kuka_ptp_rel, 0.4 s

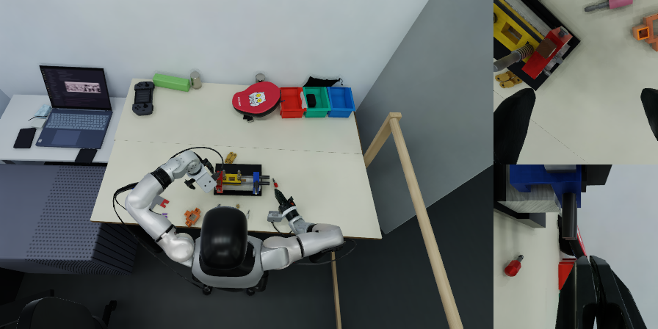R joints -43 -79 104 -14 -13 12 -59, 284 -168 98, 86 51 -4, 4 0 100, 1. L joints -117 68 -108 -4 -26 -9 -73, 281 116 188, 8 -16 -98, -68 72 -17, 79. Camera -155 -40 1126, 48 0 -88, 3 -100 2

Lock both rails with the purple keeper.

R: PTP_REL {A1 -0.01, A2 -0.03, A3 0.00, A4 -0.12, A5 -0.05, A6 0.36, A7 0.08}
R: GRIP(1.6)
L: PTP_REL {A1 2.74, A2 12.17, A3 -3.71, A4 -5.50, A5 0.34, A6 0.40, A7 2.47}
L: GRIP(80.1)
